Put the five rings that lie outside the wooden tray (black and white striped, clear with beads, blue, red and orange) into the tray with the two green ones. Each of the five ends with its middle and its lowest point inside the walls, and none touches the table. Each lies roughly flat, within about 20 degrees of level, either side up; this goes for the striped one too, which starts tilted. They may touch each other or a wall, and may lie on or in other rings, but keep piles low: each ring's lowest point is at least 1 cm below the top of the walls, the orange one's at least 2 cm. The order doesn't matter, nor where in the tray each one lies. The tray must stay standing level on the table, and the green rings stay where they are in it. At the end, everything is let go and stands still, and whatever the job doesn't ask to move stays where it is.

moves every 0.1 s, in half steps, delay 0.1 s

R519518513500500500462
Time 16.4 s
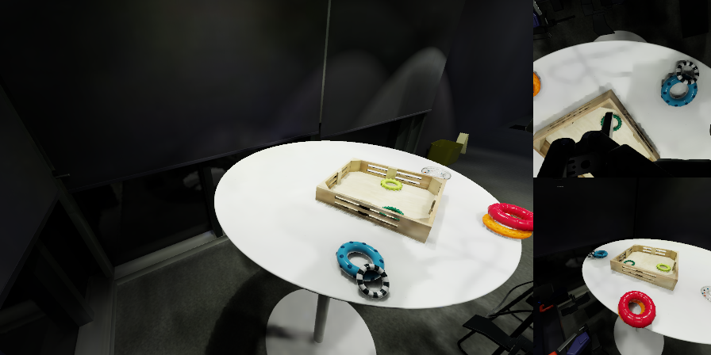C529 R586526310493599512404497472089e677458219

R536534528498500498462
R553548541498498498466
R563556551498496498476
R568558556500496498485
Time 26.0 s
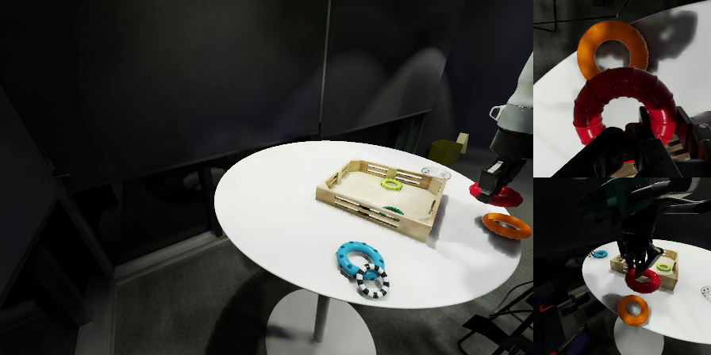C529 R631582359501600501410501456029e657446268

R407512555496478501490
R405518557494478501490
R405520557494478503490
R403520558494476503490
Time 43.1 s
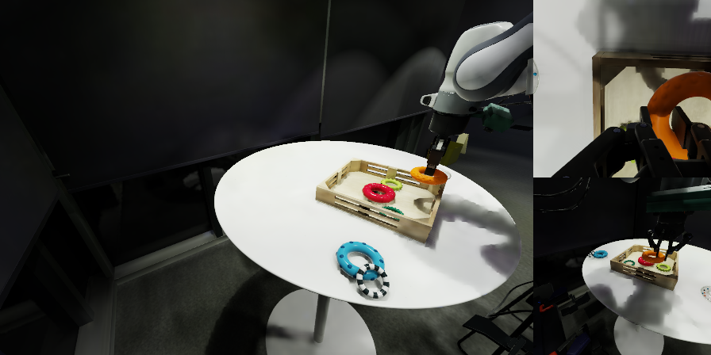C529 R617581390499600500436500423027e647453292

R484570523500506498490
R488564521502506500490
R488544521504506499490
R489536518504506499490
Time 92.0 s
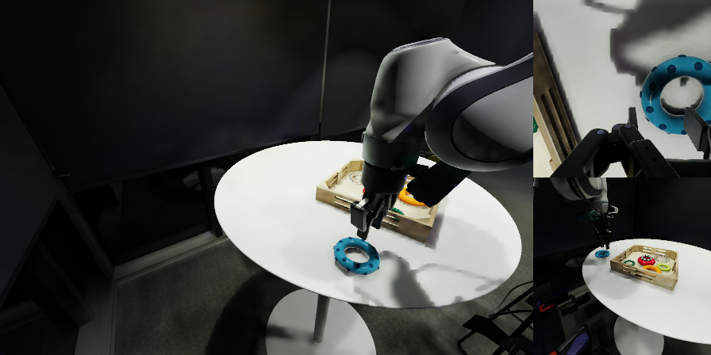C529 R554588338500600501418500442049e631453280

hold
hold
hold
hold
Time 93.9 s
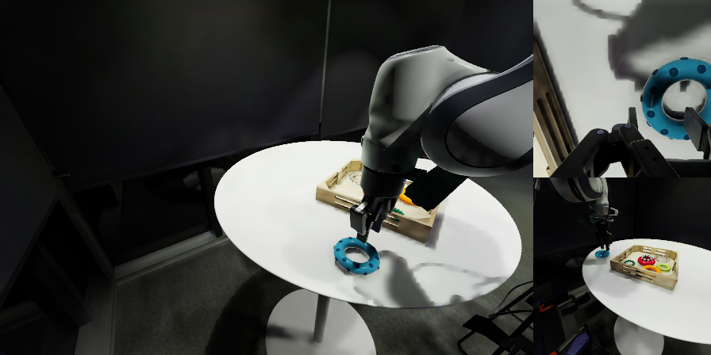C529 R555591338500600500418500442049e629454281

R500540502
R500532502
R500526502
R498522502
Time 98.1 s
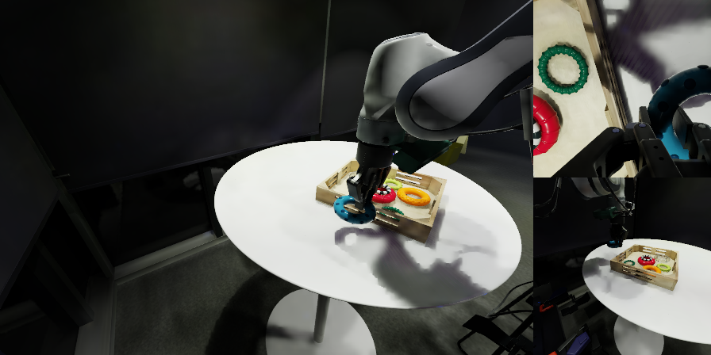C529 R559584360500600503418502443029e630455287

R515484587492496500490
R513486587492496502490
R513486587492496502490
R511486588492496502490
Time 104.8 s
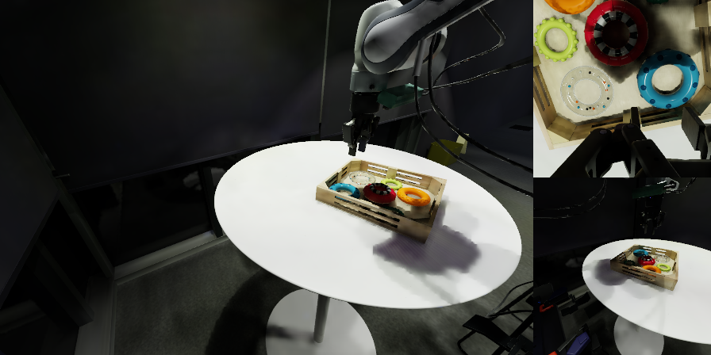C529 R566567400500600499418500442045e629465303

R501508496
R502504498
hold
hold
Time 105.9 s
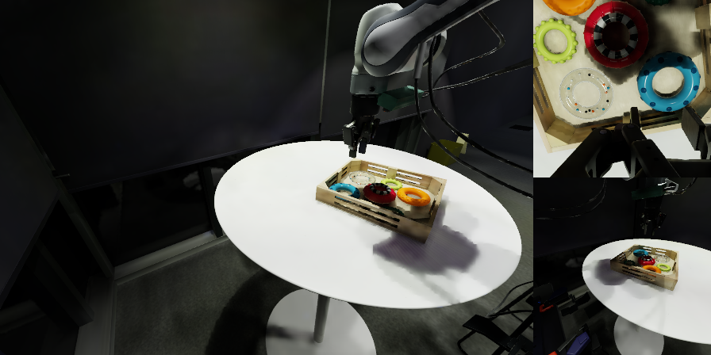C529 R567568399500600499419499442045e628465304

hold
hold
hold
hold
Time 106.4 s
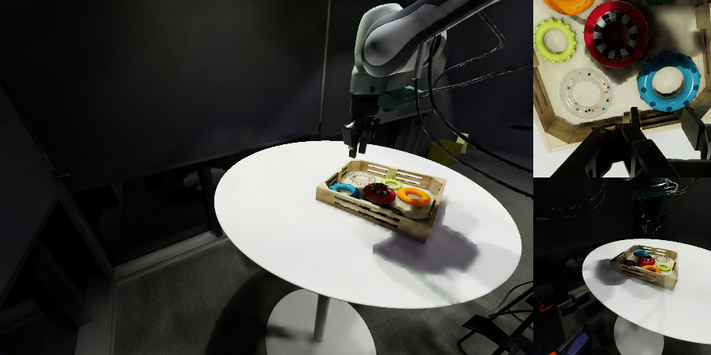C529 R567568400500600499419499442045e628465304

done
